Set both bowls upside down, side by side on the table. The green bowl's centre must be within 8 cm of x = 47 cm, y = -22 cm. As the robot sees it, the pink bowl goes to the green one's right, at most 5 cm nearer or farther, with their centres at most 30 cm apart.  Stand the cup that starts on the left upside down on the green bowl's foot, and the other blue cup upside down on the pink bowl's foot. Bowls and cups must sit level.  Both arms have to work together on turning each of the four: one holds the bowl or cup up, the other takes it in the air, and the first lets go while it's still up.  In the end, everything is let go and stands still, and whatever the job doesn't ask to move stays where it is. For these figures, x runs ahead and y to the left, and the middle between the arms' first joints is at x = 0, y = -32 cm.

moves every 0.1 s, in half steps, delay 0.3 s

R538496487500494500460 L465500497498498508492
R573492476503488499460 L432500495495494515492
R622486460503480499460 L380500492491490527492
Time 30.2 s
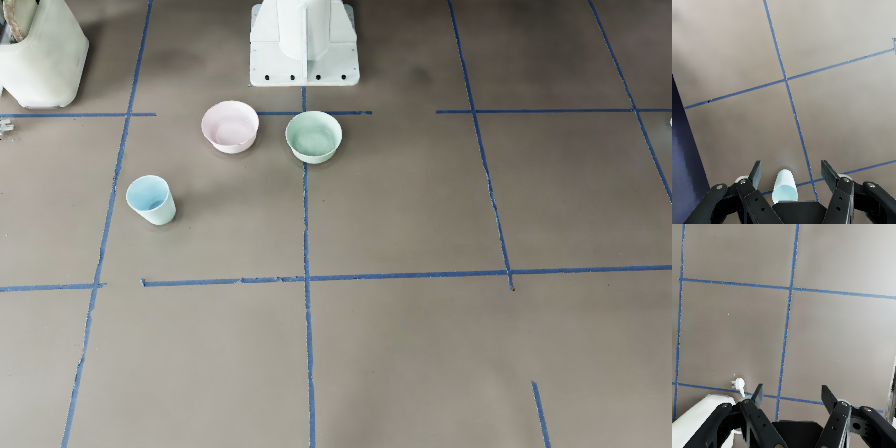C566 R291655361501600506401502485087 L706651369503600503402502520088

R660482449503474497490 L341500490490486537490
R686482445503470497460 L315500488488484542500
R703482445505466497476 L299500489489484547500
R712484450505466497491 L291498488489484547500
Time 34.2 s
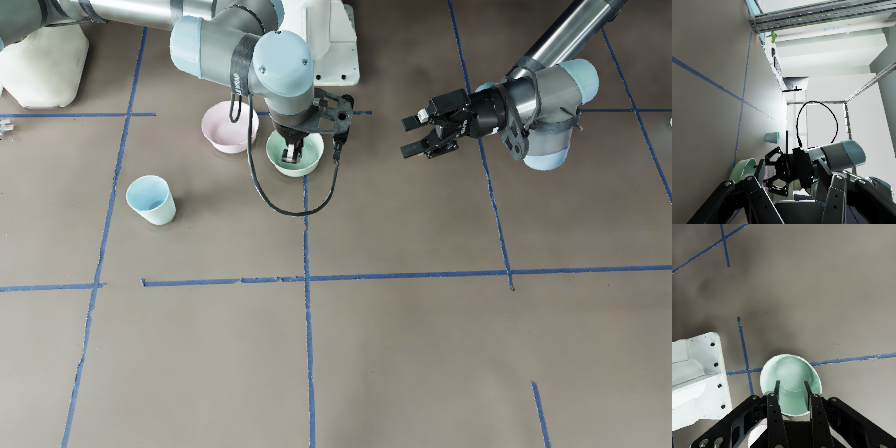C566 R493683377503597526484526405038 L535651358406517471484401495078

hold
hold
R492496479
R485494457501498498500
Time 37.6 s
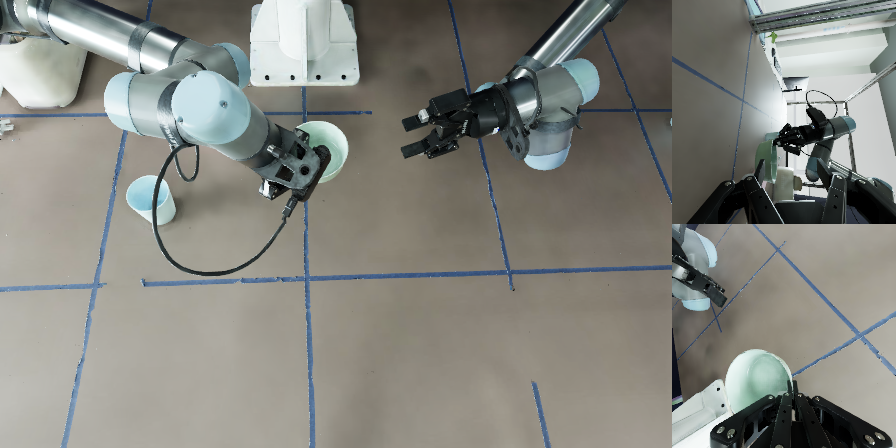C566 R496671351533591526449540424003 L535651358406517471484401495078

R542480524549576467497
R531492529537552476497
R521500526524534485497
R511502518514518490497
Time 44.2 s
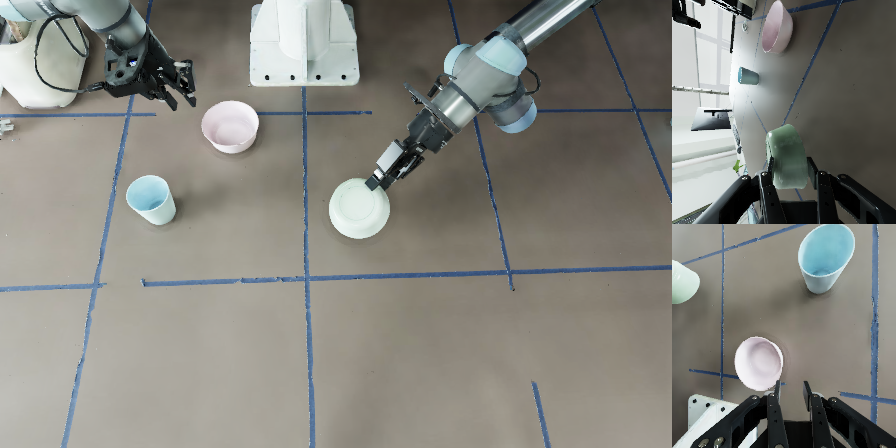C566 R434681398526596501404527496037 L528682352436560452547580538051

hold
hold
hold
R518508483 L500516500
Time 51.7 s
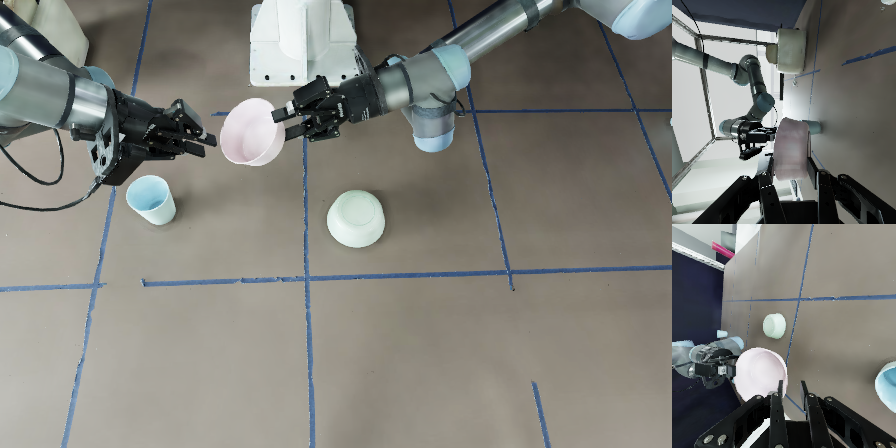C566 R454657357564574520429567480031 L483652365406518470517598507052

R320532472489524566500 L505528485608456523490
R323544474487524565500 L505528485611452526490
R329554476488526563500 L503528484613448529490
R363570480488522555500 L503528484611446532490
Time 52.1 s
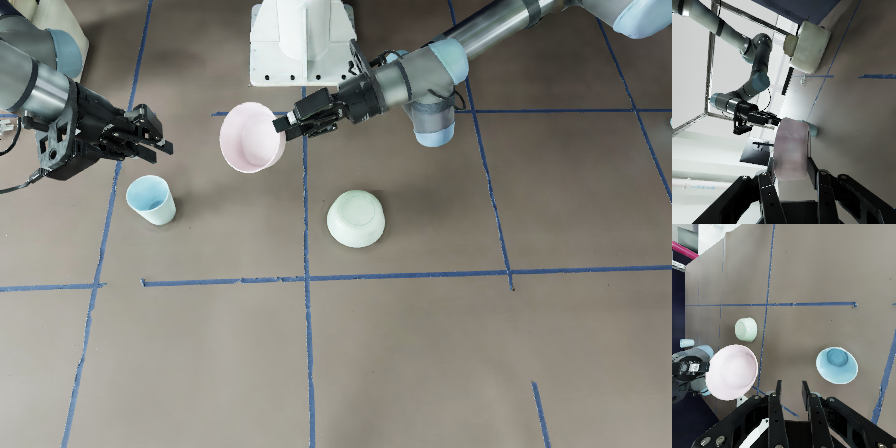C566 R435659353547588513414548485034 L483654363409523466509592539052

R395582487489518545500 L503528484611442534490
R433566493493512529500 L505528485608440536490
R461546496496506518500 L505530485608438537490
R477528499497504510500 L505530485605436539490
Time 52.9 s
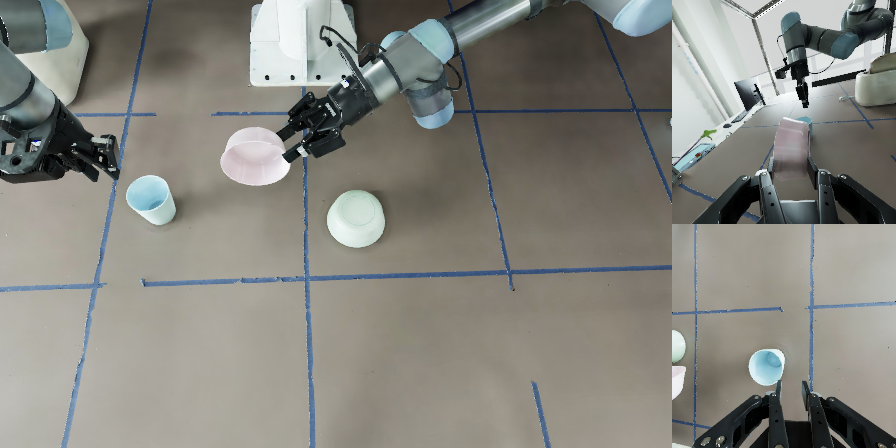C566 R409671349514599501401514495034 L484661359420538454459521589052

L504534487592426547490
L504534487589424548490
L502534486587422550490
L502534486582422550490
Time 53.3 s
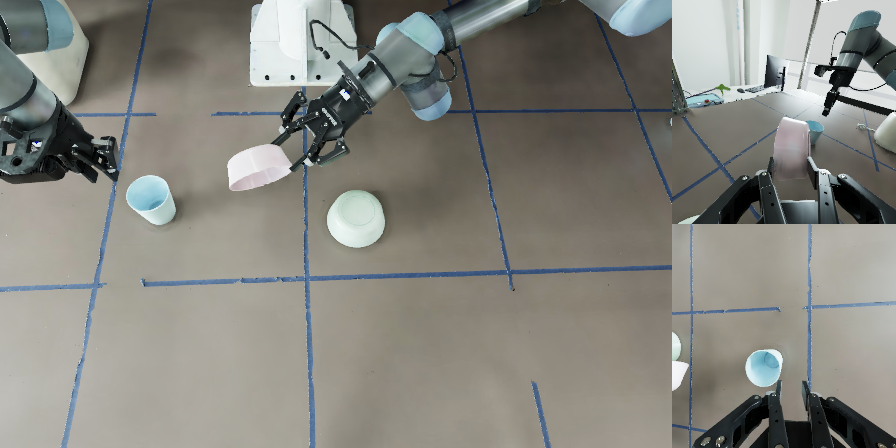C566 R408672349513599500401513496034 L485665356427545448435477572051

L502536486580420551490
L502538488576420552490
L504540489574420551490
L504546489569420552490
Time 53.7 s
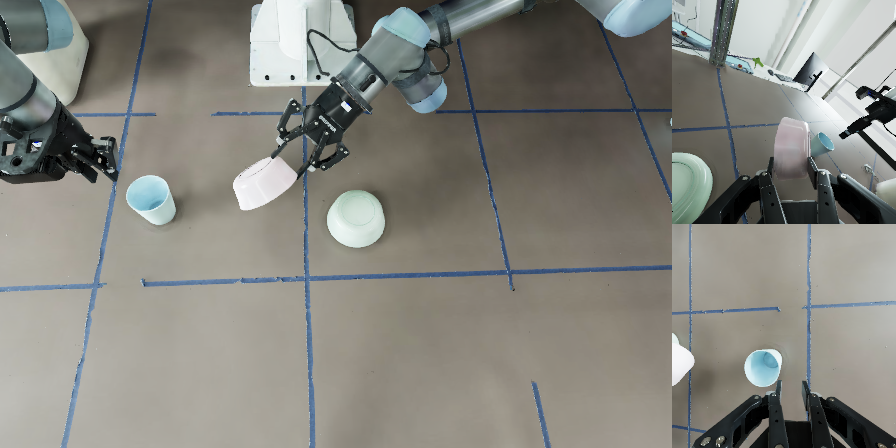C566 R408672349513599500401513496034 L486670355435551443426443534051

L504550489565420551490
L503556490556426548490
L502562492549434543490
L501548496534452530490
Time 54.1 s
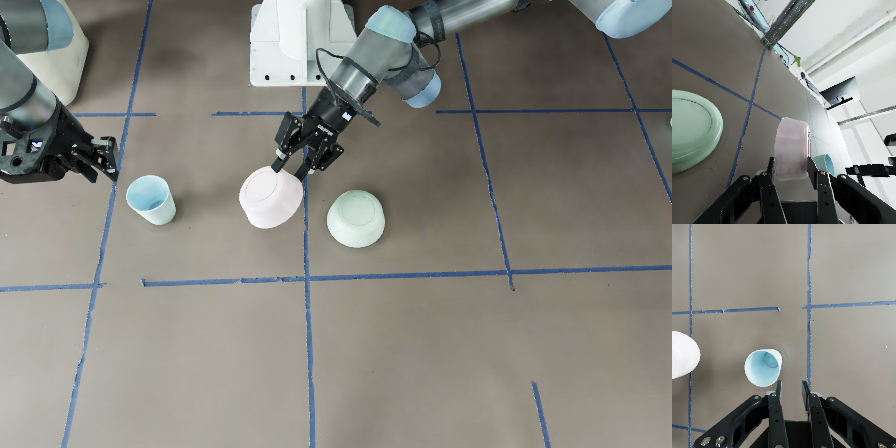C566 R408672349513599500401513496034 L486675353443556440436424489051

L501534498523470520490
L500520500513482511490
L499510502506492506490
L499506502
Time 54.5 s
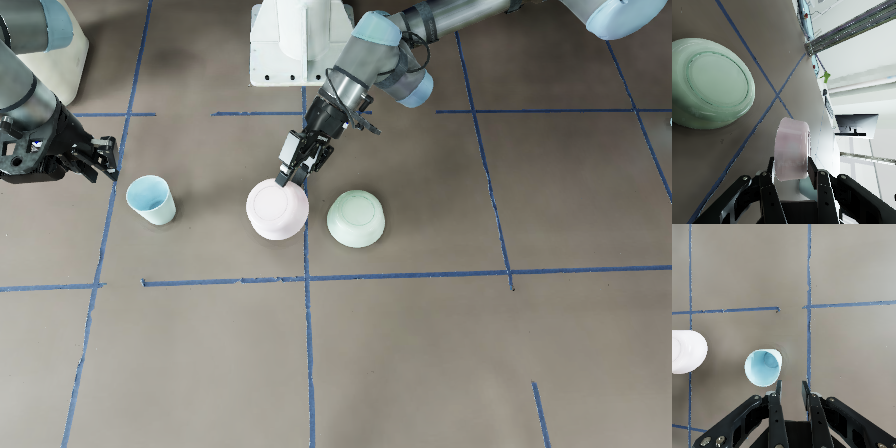C566 R408672349513599500401513496034 L487681352450560437458420458051

hold
hold
hold
hold
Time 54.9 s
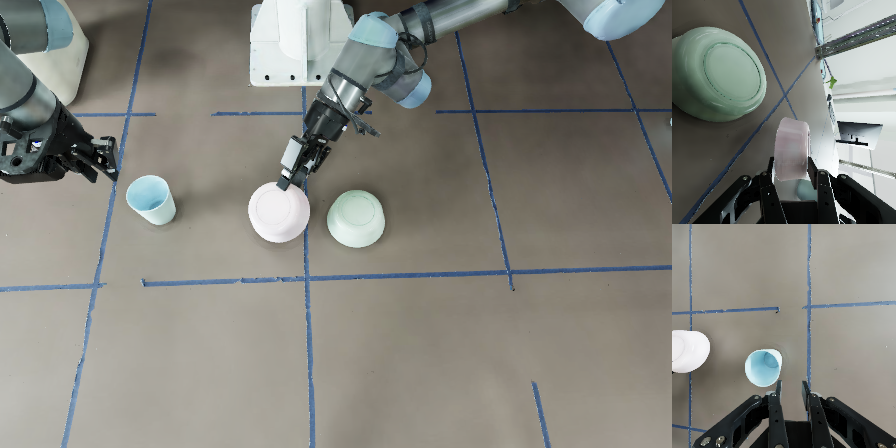C566 R408672349513599500401513496034 L487683352451560437463420452051

R521508486 L497512501
R540514473 L497526501
R545540473 L500532500
R541562478 L500536500
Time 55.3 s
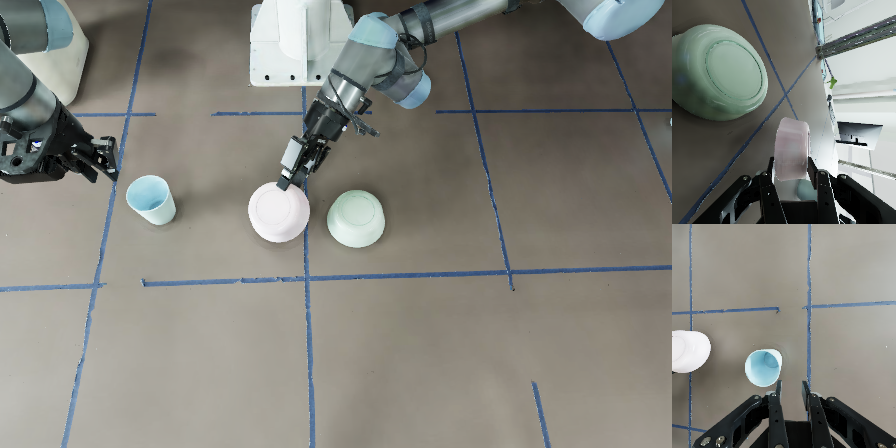C566 R408672349513599500401513496034 L487683352451560437464420452051

R532578485 L500528500
R523586493 L500522500
R516572497 L500514500500500500514
R511556499 L500508500500500500514
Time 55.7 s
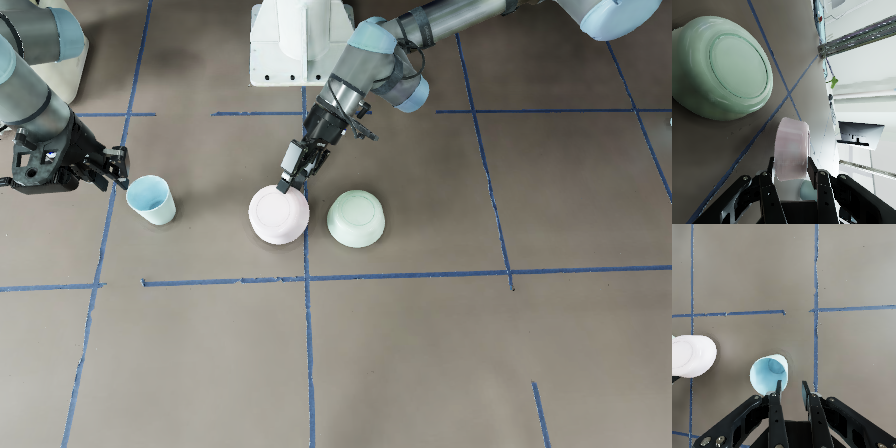C566 R413676346513599500401513496034 L486687352451560437464420452051

R506534502502500501466 L500510500500500500514
R502518501502500501466 L500512500500500500514
R499506502502500501466 L500516500501500498514
L501518498
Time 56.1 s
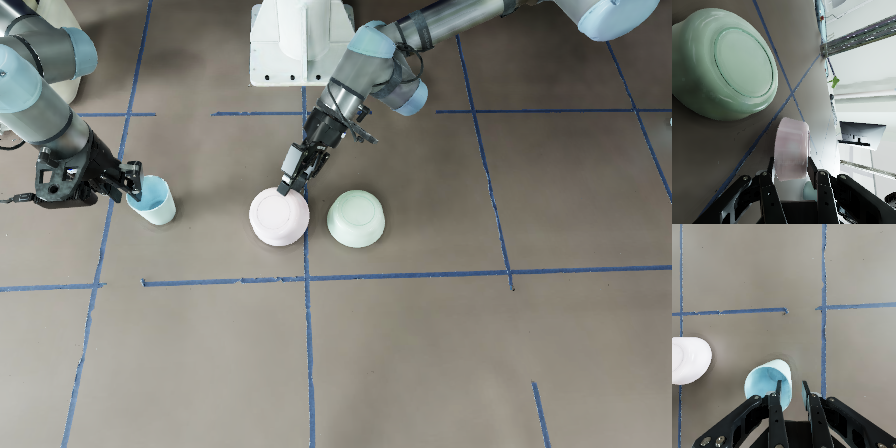C566 R415684345513599500401513496034 L486689352451560437464420452051

R499500502500500500476 L501514498
R499500502500500500492 L501510498
L500506500
hold
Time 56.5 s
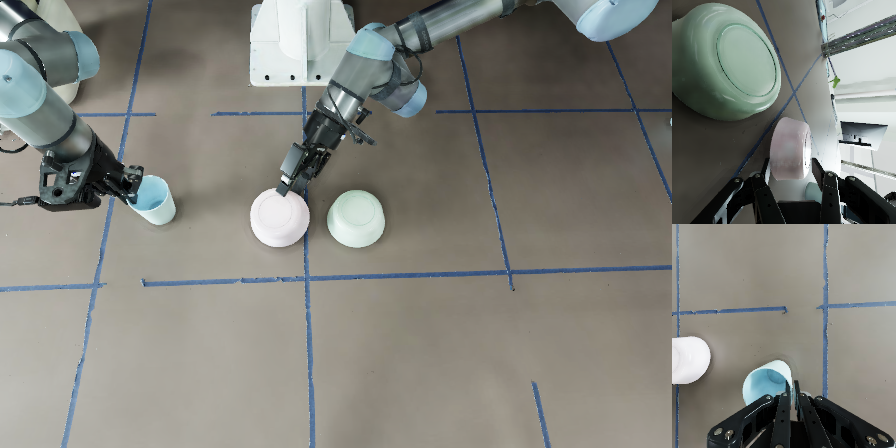C566 R416685345513599501401513496006 L486690352451560437463420452065

hold
hold
R499474502 L509498511
R502448501501500498496 L518496521
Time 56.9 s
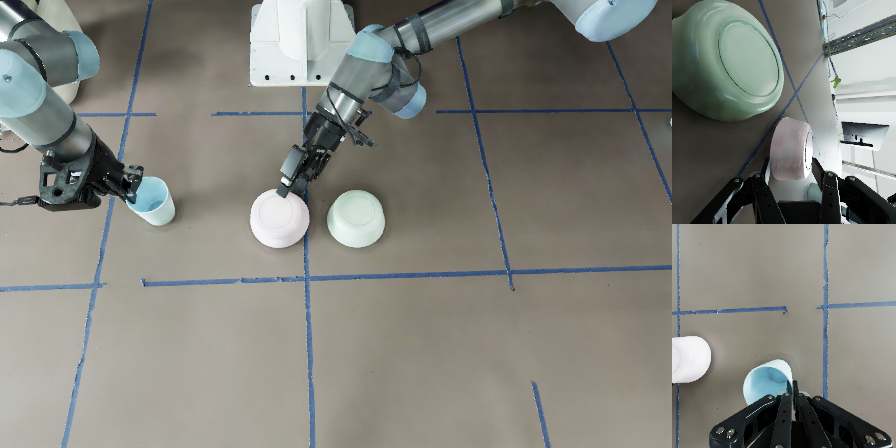C566 R416685345513599501401513495004 L486692352451561437463420452065

R514418502506498483496 L528472537497502503524
R525396502510496470496 L536450550496506505524
R541392503514492452496 L518408542491516514524
R553394505516488438496 L497374528486528523524
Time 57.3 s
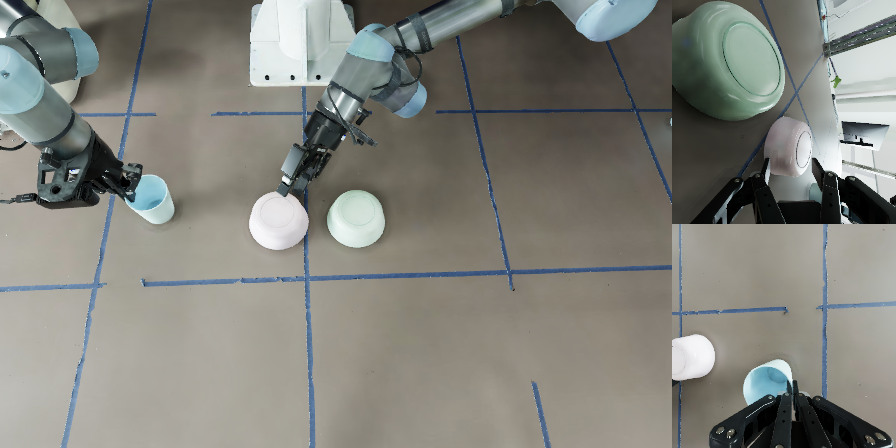C566 R416683345514599501401514496004 L487691353451561437463420452065

R563400506518486426496 L475346513479538531514
R565408509520486420496 L460328500476544536500
R565412509519486416496 L453318489472548541500
R564412510519486416496 L448314485471548543500
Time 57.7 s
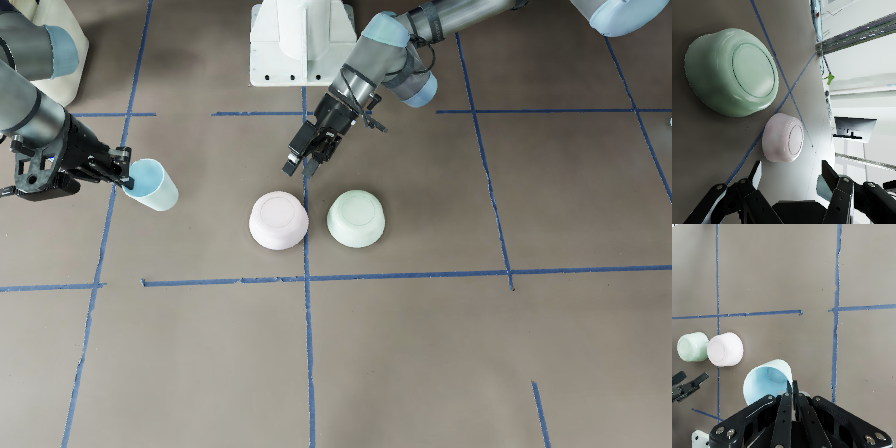C566 R421671345531595506405531494004 L489682358445556438465417457088

R561412512519486416496 L446310484469548544500
R561412512518486413496 L444310484469548544500
R563410512519486411496 L446312484466546546500
R567406514518486405496 L446312484466546546500
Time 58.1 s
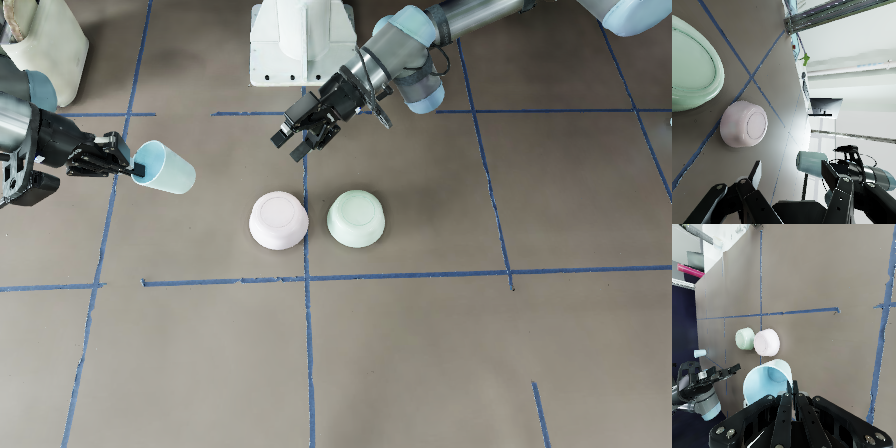C566 R430660346560578514422562493004 L483662358426539446472408472088

R570402512518486401496 L452330486469542543500
R573396514520486395496 L458348486473536537500
R577392517519486390496 L471392491481526527500
R576388519520486387496 L484430492486516517500
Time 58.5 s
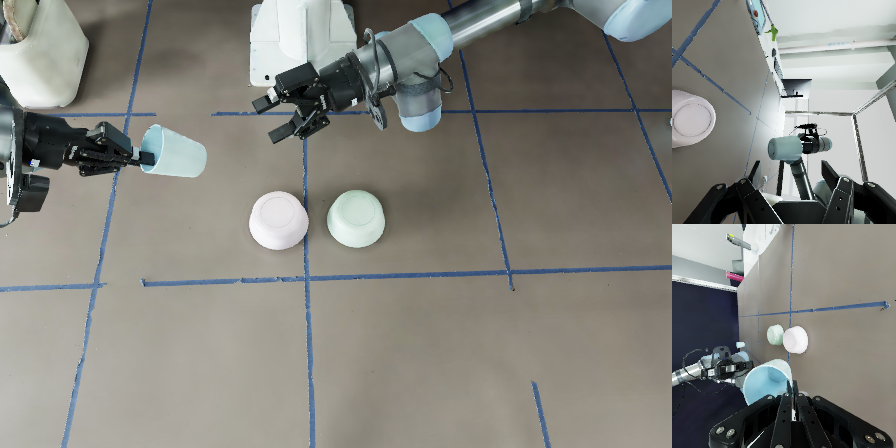C566 R437652346579557520443582494004 L476639356411517458487402488088

R570394519520488393496 L493460496492508510500
R561402518519488403496 L497480497494504504500
R540428513514492431496 L501490498
R525454508511494455496 L501494496
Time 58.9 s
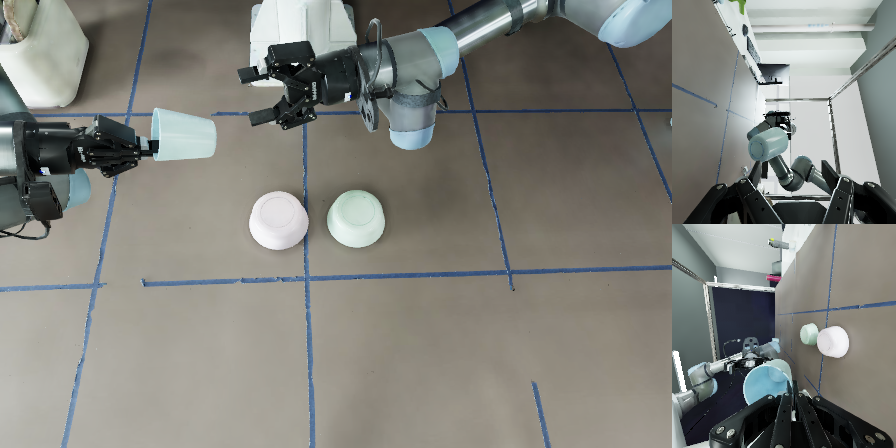C566 R445642347594524525476597497004 L472625355405502469498400498088

R513476504506496477496 L501496496
R506488502502498488496
R504496501
hold
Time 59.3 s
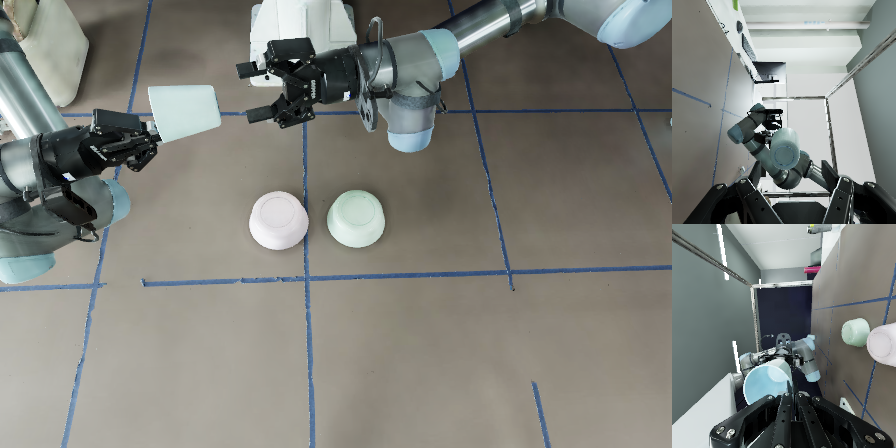C566 R451632348595491529509600503004 L471623355405500470500400500088

hold
hold
hold
L475502492
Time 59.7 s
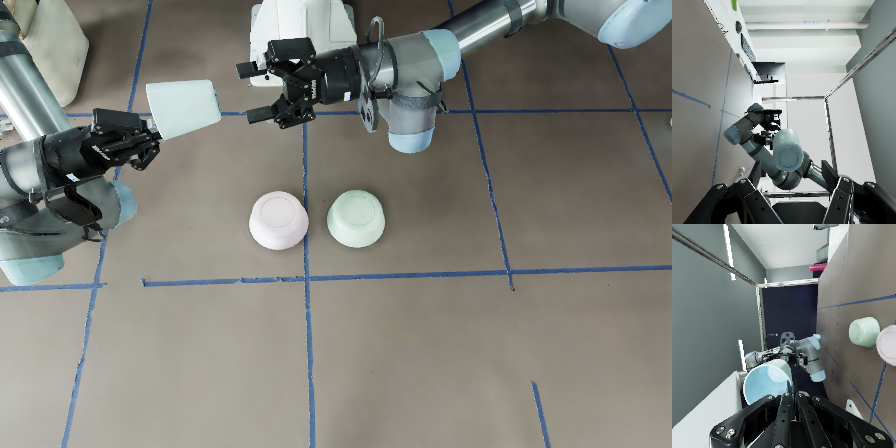C566 R452631349595487530513599504004 L471623354405500470500400501088

L449502483
L424502475
L408502472
L421502478
L440502484
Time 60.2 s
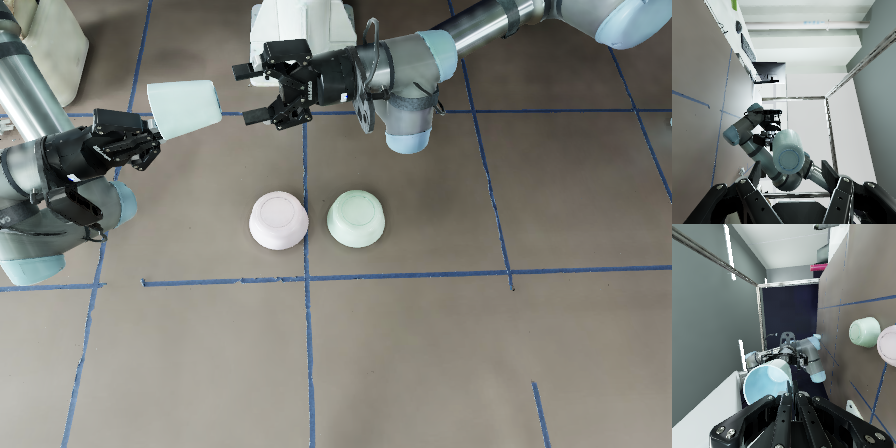C566 R452631348595487530513599504004 L469623353405500470500400500088

L465500493502500501460
L484500499502500501460
L493500502502500501460
L497502503
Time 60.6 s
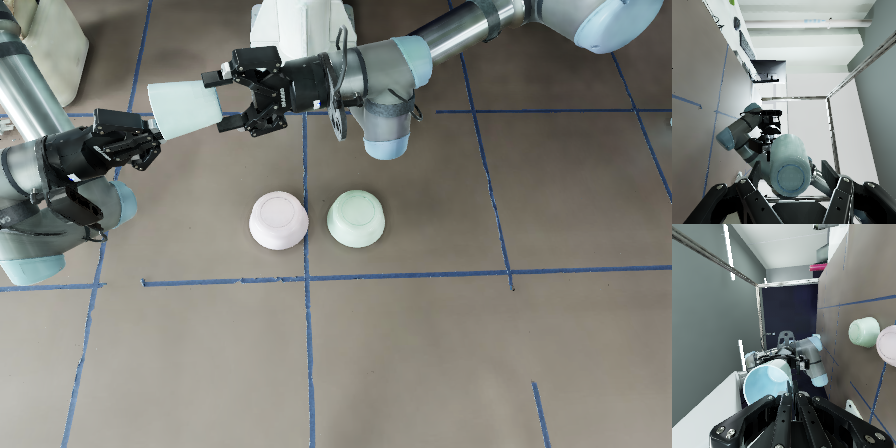C566 R452631349595487530513599504004 L460623350405500470500400500088

L497502503500502500460
L499500504500502500460
L499500504500502500460
L499500504500502500460
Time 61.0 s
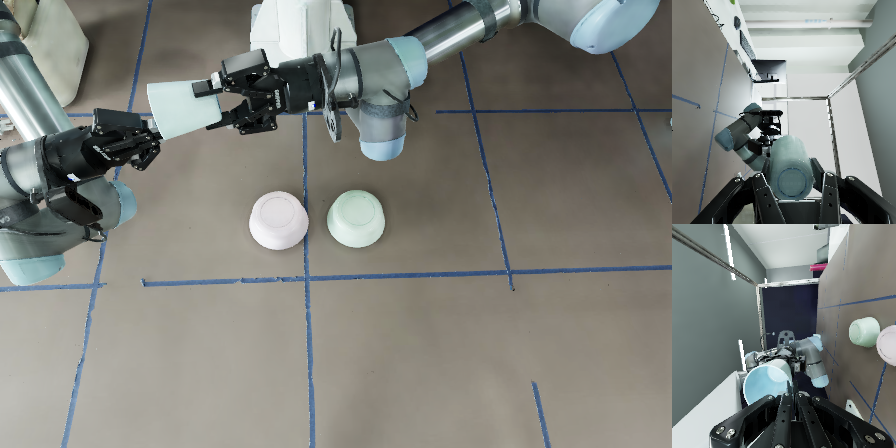C566 R452631349595487530513599504004 L459623349405500469500400500063

L499498504500500500460
hold
hold
hold
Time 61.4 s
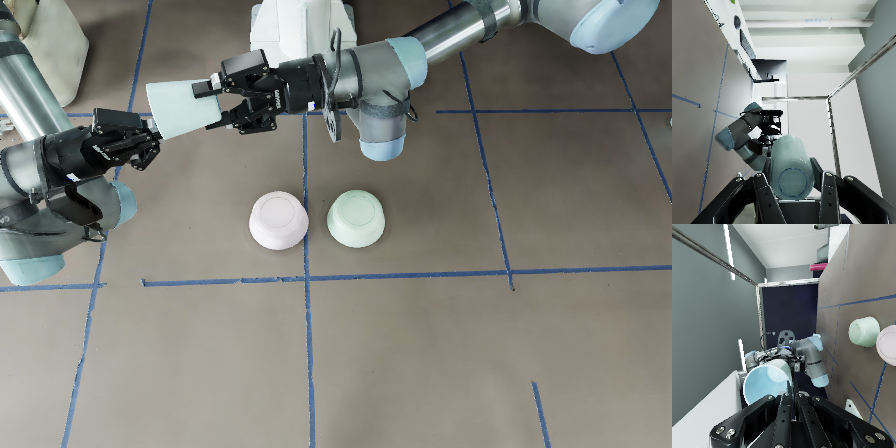C566 R452631349594487530513599504004 L459623350405500470500400500062

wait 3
R501500498502500501518
R501500498502500501518
R499500497502500501518
R499500497500502500518
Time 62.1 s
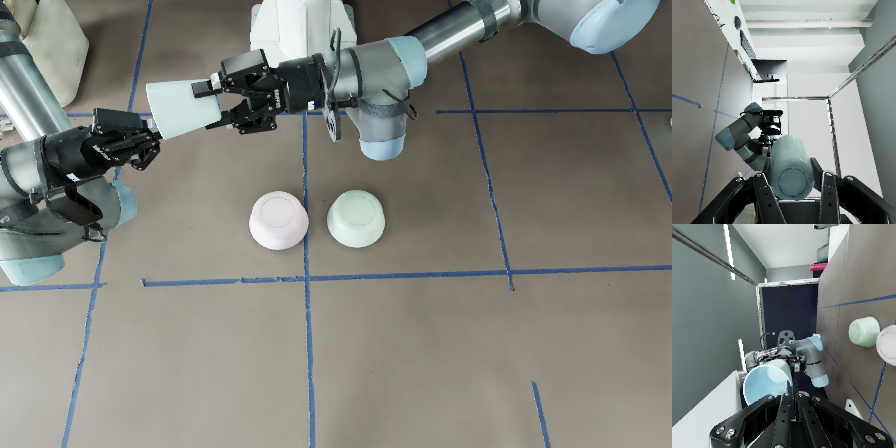C566 R452631349594487530513599504004 L459623350405501470500400500062

R480502491500500500511
R463504486
R428510476
R399514469
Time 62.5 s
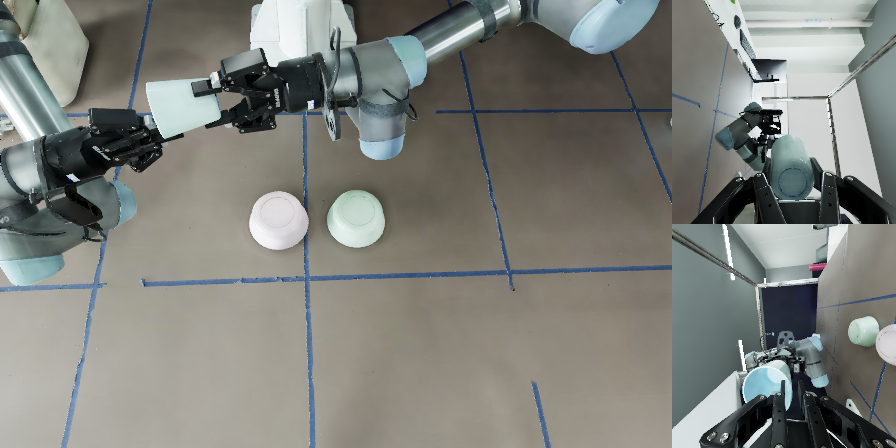C566 R451631349595487530512599504022 L459623350405500470500400500062

R393514467 L503514497502500486490
R393514467 L504526493504500474490
R421510476500500500540 L508546488507502452490
R448506485500500500540 L515558480509502434490
